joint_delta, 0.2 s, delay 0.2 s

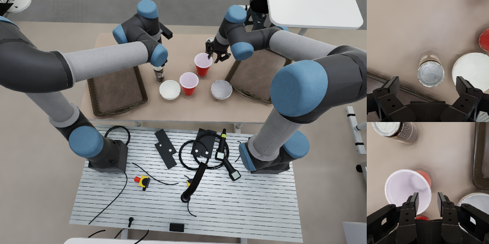R joints -166 -82 114 -130 -83 46, 467 -123 153, 10 16 -98, -51 -84 -19, 30. L joints -224 -83 112 -118 -90 2, 448 166 160, 0 0 -100, -72 -69 0, 85. Camera -225 23 988, 38 0 -93, 1 -100 0

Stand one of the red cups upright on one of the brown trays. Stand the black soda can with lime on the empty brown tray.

R509539522439499509499 L493522533446500493500
